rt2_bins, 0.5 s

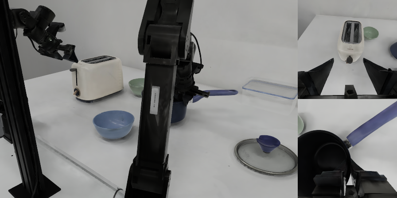R 405 -131 80, 43 15 -89, 12 -99 -11, 5. L 260 330 193, 71 8 -70, 12 -99 0, 87. Camera -300 -555 433, 71 59 -38, 64 -77 0

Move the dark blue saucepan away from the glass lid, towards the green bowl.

0 128 130 118 128 128 128 255 128 128 128 128 128 128 0
